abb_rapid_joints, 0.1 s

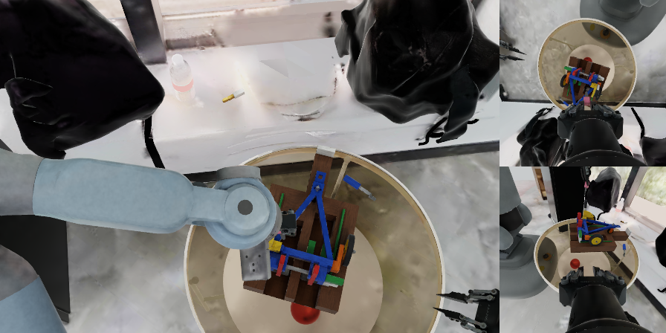R joints -130 -12 82 92 48 11 -63, 414 -273 213, 5 71 -70, 100 1 9, 25. L joints -73 -49 85 -122 -16 10 65, 401 70 331, 29 -13 -95, -37 90 -24, 17. Camera 129 17 1232, 37 15 -92, 39 -92 0
T_ROB_R: MoveAbsJ [-129.8,-12.3,82.4,91.9,48.0,10.6,-62.6], vmax, fine, tool0;
T_ROB_R: g_MoveTo 25.5;
T_ROB_L: MoveAbsJ [-73.2,-48.7,85.4,-121.9,-15.7,9.5,64.8], vmax, fine, tool0;
T_ROB_L: g_MoveTo 16.6;

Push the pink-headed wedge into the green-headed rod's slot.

T_ROB_R: g_MoveTo 26.2;
T_ROB_L: MoveAbsJ [-73.4,-53.1,87.7,-127.5,-9.3,13.8,64.1], vmax, fine, tool0;
T_ROB_L: g_MoveTo 0.0;
